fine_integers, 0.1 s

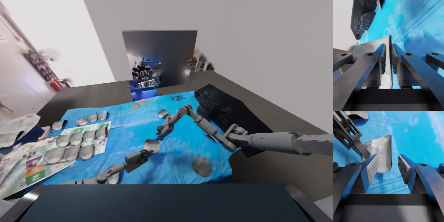R 450 66 233, 3 51 -86, 100 -1 3, 37. L 368 116 132, 57 -67 -48, -64 0 -77, 9. Base. Camera 57 -2 869, 73 0 -68, 0 -100 0
44974,6602,23304,-19398,-19268,-5572,3654,36791,11554,13230,-14996,21462,-15523,941,0,0,0

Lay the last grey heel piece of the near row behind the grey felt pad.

45980,7981,21371,-18492,-18534,-6486,3838,36788,11548,13251,-15004,21478,-15526,0,0,0,0
